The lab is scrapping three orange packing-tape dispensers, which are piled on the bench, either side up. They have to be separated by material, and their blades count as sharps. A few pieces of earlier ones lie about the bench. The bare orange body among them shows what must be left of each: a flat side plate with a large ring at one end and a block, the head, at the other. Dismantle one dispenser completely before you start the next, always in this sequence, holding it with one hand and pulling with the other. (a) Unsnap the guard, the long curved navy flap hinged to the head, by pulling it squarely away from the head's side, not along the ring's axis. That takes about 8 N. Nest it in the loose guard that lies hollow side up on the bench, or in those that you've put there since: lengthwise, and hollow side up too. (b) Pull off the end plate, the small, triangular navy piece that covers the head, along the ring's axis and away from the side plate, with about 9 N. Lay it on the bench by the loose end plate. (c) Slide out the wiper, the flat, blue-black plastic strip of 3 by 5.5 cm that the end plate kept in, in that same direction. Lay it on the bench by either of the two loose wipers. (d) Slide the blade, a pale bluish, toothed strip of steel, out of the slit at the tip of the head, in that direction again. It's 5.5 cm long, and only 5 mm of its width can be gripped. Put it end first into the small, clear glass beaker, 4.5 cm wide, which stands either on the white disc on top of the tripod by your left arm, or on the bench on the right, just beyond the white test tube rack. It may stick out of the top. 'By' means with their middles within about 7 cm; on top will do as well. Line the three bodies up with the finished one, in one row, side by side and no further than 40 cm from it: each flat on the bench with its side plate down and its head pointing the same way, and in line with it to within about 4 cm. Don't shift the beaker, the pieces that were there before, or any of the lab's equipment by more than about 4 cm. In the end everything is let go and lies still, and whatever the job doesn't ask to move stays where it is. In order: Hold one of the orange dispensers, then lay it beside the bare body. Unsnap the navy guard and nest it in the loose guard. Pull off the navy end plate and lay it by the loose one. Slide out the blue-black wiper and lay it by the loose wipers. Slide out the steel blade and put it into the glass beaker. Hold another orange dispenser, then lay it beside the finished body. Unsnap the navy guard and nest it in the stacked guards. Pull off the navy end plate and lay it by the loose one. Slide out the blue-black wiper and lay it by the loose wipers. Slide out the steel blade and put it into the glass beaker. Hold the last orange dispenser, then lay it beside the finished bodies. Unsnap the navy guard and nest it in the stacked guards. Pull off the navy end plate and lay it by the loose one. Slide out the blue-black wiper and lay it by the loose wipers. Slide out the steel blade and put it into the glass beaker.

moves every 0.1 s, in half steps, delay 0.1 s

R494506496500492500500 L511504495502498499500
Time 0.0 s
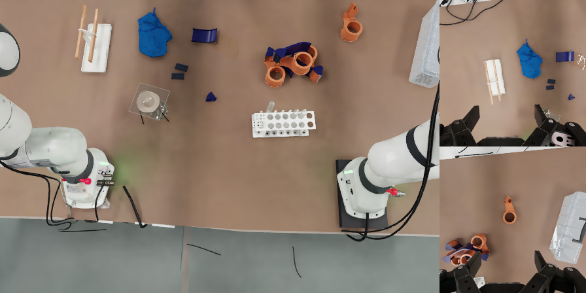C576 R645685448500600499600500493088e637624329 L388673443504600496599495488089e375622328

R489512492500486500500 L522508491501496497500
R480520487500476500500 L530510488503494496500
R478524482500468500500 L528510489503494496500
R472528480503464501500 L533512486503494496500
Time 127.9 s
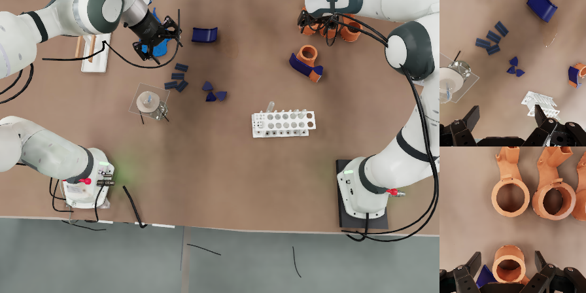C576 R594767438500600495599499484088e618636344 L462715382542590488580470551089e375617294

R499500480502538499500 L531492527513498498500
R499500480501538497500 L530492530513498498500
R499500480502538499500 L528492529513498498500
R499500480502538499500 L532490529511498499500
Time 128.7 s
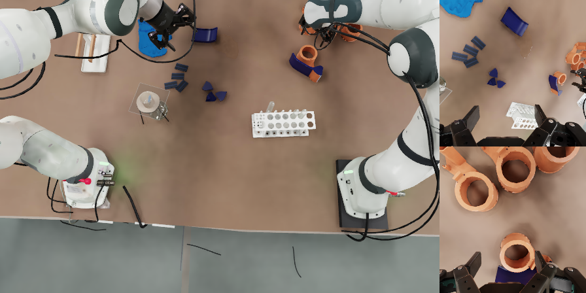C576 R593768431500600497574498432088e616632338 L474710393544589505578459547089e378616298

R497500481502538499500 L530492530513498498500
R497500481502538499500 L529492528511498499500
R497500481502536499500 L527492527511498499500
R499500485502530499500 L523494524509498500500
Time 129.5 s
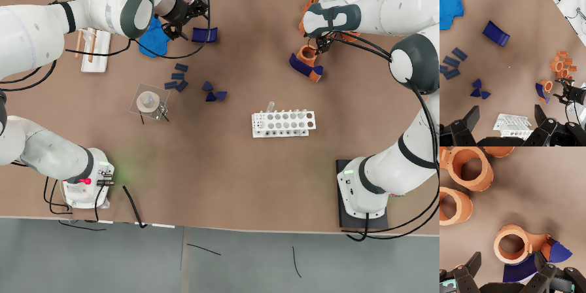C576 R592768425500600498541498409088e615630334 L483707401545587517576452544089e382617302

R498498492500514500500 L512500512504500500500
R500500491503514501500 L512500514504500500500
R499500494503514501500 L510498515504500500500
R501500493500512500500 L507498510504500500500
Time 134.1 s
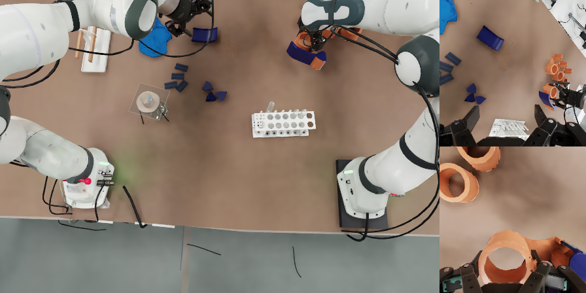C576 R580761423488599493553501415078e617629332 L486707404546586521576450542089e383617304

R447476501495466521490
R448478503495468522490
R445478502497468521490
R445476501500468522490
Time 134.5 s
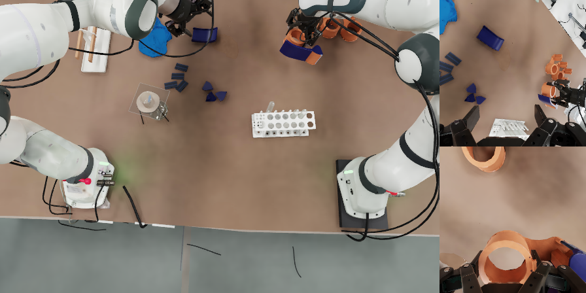C576 R570756423476596486572508431078e617630334 L486707404546586521576450542089e383617304

R446476500500470522490
R446476500500470522490
R448476503501468524490
R445478502502470526490
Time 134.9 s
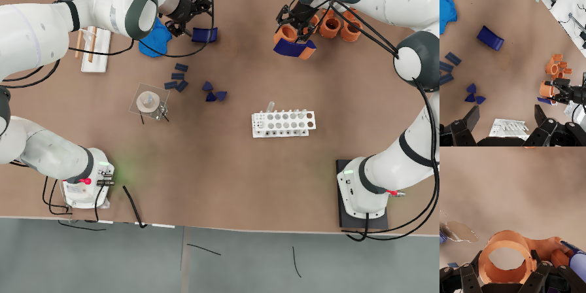C576 R559751423465592480584521449078e617631337 L486707404546586521576450542089e383617304

R445476502503470525490
R447476501503470525490
R445474501504472527490
R447476501506472526490
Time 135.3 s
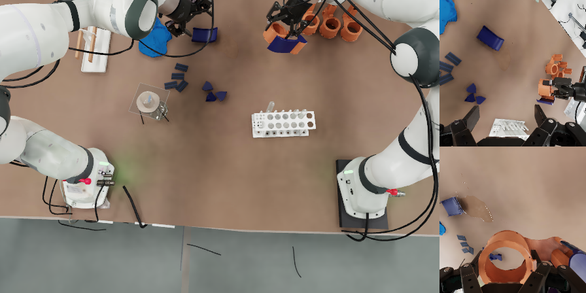C576 R547745422453584474587540472078e617634340 L486707404546586521576450542089e383617304

R447476501508472525490
R445474501507474528490
R445474502508474530490
R450476502510474529490 L527508505
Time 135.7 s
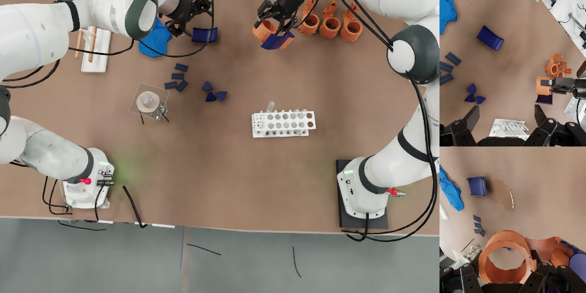C576 R537741422444577469583555490078e617636344 L486707404546586521576450542089e384617306

R445474501510476529490 L554514509
R449478501508480525490 L574522515
R461482502509482522490 L571522516
R468484503508484521490 L560516513
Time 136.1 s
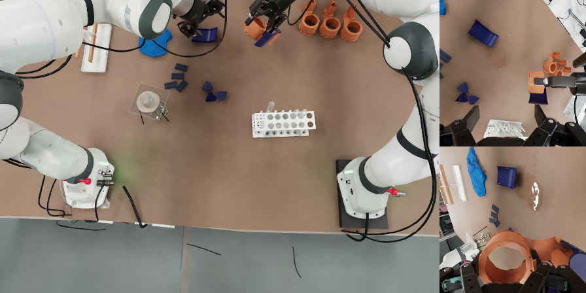C576 R528737422437569465572569507078e616640347 L498711406546586521576450542089e389619313

R462480501508486521490 L562516512
R462482501508486521490 L564522513
R463484502508486521490 L565524515
R465482502510486520490 L558534514
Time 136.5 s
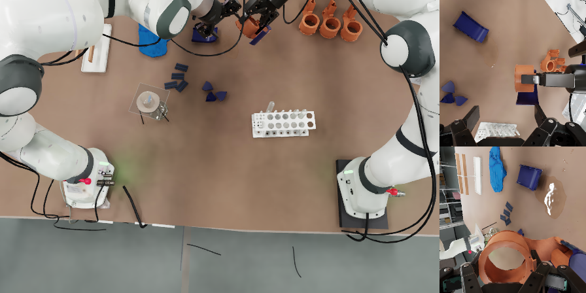C576 R520733422432562462560578519078e616642350 L511715408546586521576450542089e396623322

R463482502510486520490 L548540516
R464482500510488520490 L541544515
R479490502504494513490 L528528511
R486494503503496510490 L517520507
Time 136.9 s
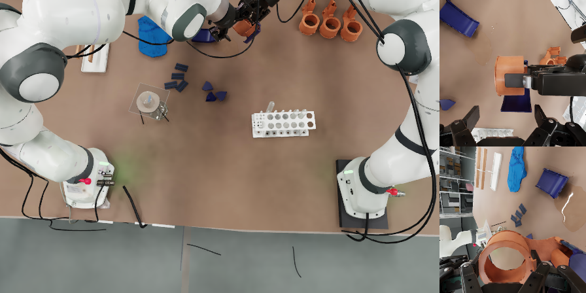C576 R514730422428556460549583528078e615645352 L519724411546586521576450542089e402628330

R483490502505494511490 L512520507
R478490500505494511490 L515528508
R485494501503496510490 L515526508
R489494501502496508490 L510516506
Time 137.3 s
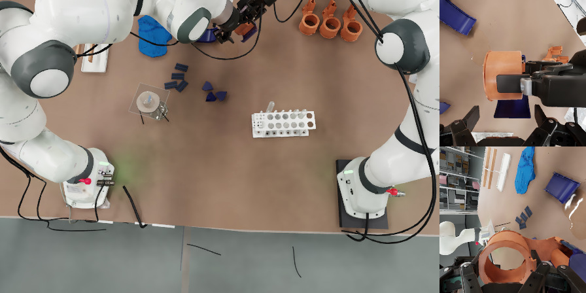C576 R511729422426553459543584532078e615646353 L522728412546586521576450542089e404631333

R489494501503496505490 L508510503
R489494501503496505490 L508512503
R489496501503498505490 L509514505
R492498502503498505490 L509514505
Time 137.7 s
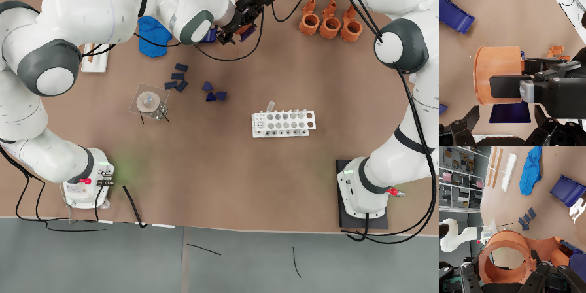C576 R510728422425551458539585535078e615647354 L523731412546586521576450542089e406632335

R492496502503498505490 L506510504
R494496501 L505504502
R496498500
hold
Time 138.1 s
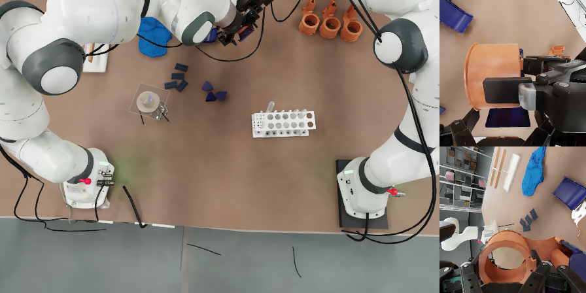C576 R509728422424551458537585536078e615648354 L524732413546586521576450542089e407633335

hold
hold
hold
hold
hold
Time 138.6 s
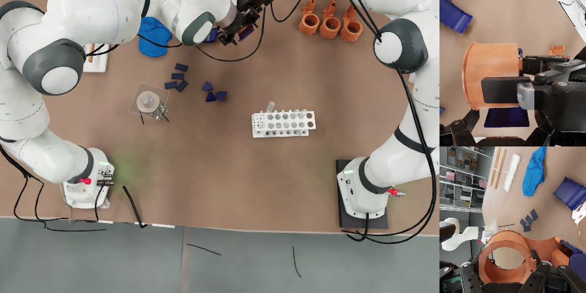C576 R509727422424550458537586536078e615648354 L524732413546586521576450542089e407633335

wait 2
L501500497
L504500494
L504500494500500500460
L501500497500500500460
L498500501500500500460
L498502501500500500460
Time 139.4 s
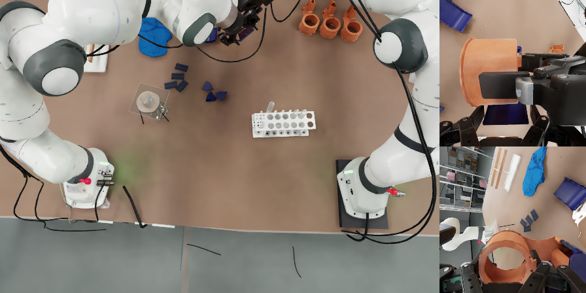C576 R509727422424550458537586536078e615648354 L525732412546586521576450542067e407633335

L500502500500500500460
L500502500500500500460
L504506498508496503460
L507510496514492506460
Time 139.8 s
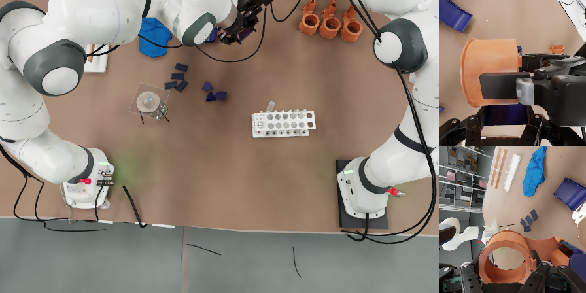C576 R509728422424550459537586537078e615648354 L525732412545586523576450542063e409633334

L513514494521486512490
L513514494524484513490
L513510494521484512490
L513508494517488507490
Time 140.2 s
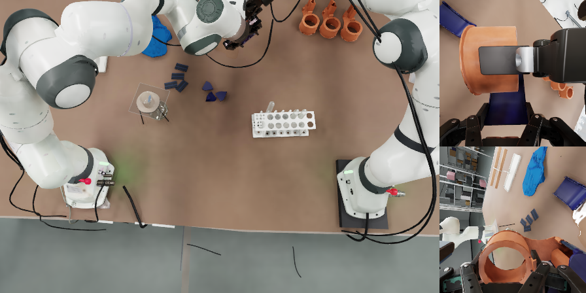C576 R509728422424550458537586536078e615648354 L527735411535585540576449542063e415634328

L513504485508494503490
L514500475
R500502504 L515498472
R500500509 L513498476
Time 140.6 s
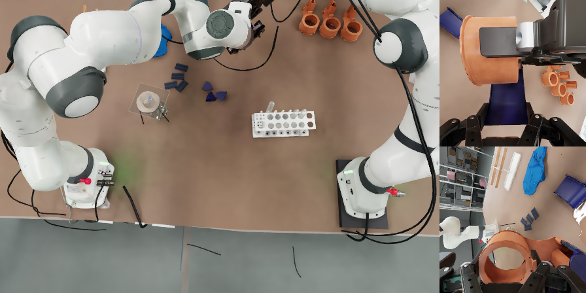C576 R509727422424550458536586536078e615648354 L529736408532584544575449542063e418634325

R500502509 L512498474
R503504501 L505496484
R500506496 L500496491
L503496487
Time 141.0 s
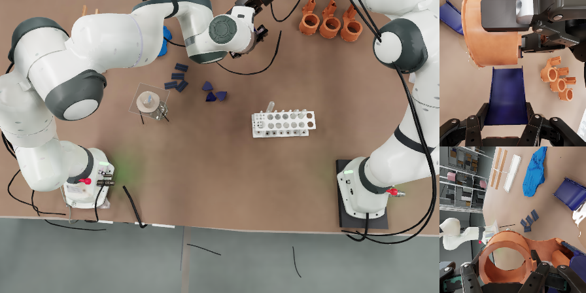C576 R509728422424550458536586536078e615648354 L531735404533584544575449542063e418634324

L504498485
L502498490
L498498496
L496498500
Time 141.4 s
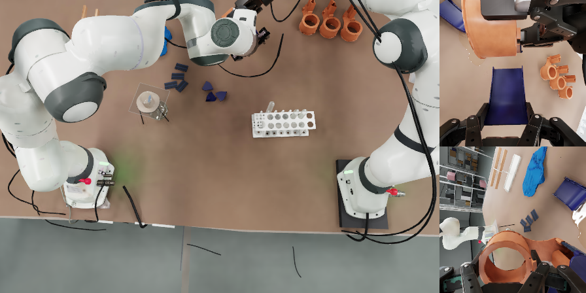C576 R509728422424550458537586536078e615648354 L532735403533584544575449542063e418634323

L496498502
hold
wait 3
R527488509
R554478518
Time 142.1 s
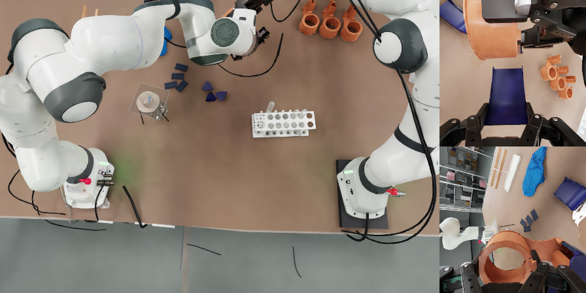C576 R512727424424550459537586536078e616647354 L532735403533584544575449542063e418634323

R561476515508494498490
R546488504519488497490
R522502494524486495490 L478516486
R521504497524488495490 L454532474
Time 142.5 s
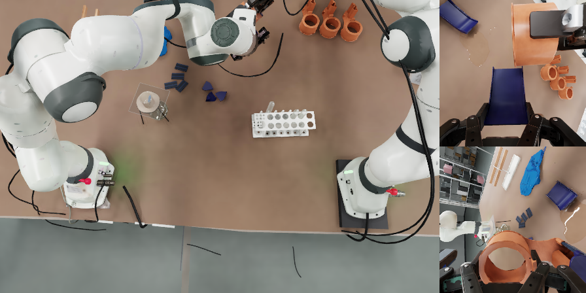C576 R520724425428556459536580548078e619644352 L531736402532584544575449542063e418633322

R518504500516492497490 L459528476
R514504497514492497490 L457518485
R512506496519488497490 L450516489500500500490
R514504497521488497490 L437524480498498501490
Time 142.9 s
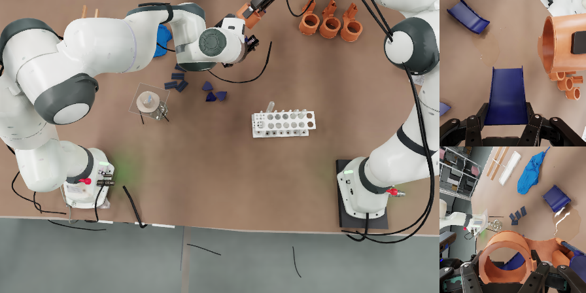C576 R523725425433563462533572561078e619641350 L520742398532584544575450542063e414630321

R516502497520488495490 L450494507490490503490
R518506496520486495490 L467464536486482503490
R515508495516488497490 L477454545484482503490
R515506495516488497490 L477470543484482503490
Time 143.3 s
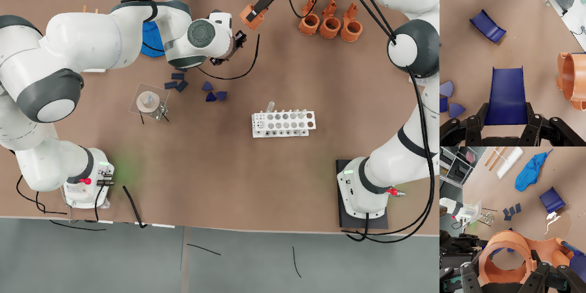C576 R526726424439571465528561574078e618638346 L510736404525589539570456556063e409628321

R518508496520486495490 L476484547482482504490
R513506496517486494490 L478482555485484505490
R513506494515486495490 L477490558486482507490
R516508497518484496490 L478500555485480505490
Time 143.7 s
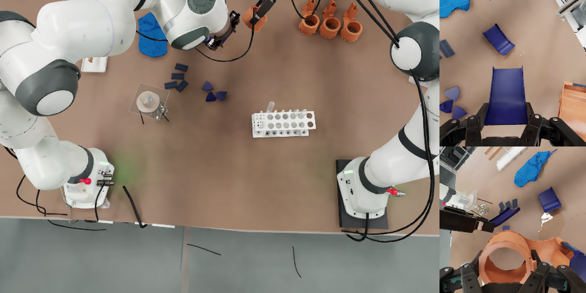C576 R529727423445576467523552582078e618636344 L505733413517593533564464568063e408629325

R516508497518486496490 L479504557487480504490
R514504493515486495490 L476504559487480506490
R515508495517484494490 L476502556486480507490
R516508497515486495490 L479500557487480506490
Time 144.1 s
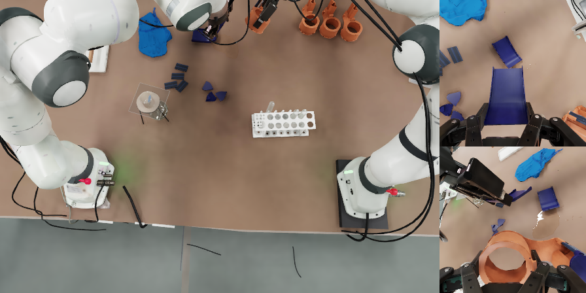C576 R532729423452583472514539591078e618634341 L498734427507597525551475582063e412634332

R515508495514486493490 L477514558487480506490
R517506494514482493490 L478528555488478508490
R514506497514484493490 L482528554488480508490
R515506495515484495490 L484536548490480507490
